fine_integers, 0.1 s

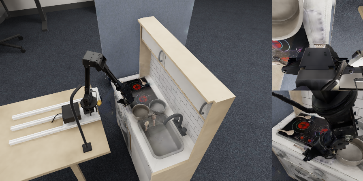R 206 -1 20, 5 57 -82, -100 4 -3, 39. Camera 11 -735 864, 24 67 -71, 94 -34 0
20595,-142,2017,-18295,18930,5461,3924

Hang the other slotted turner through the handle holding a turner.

20292,-136,1619,-18527,18938,5644,4016
